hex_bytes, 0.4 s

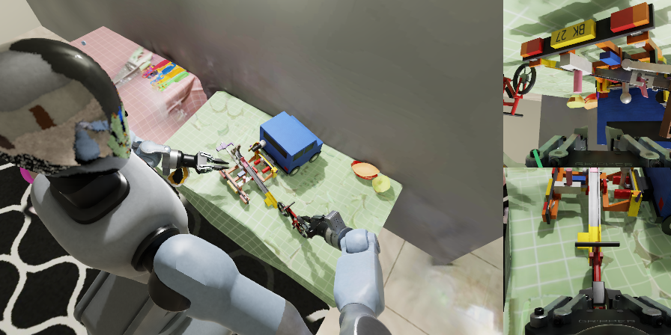R 180 1018 436, -42 70 57, 79 -3 62, 14. L -98 974 643, 95 30 6, -6 0 100, 20. Camera 1122, 0 84 55, 100 0 0

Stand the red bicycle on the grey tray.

8C08068CC81081A819FFF800800800800800800CF2
